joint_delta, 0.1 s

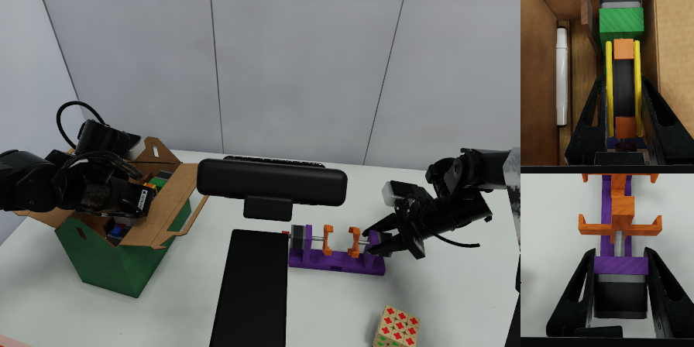R joints 3 111 -76 52 51 -90, 302 -196 81, -1 77 -64, 100 2 2, 36. L joints -22 76 -54 22 11 -7, 286 249 147, 68 -7 -73, -16 -99 -5, 24. Camera -154 -37 593, 77 10 -63, 13 -99 0

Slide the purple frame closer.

R498561412623488416464 L499493489478499500476
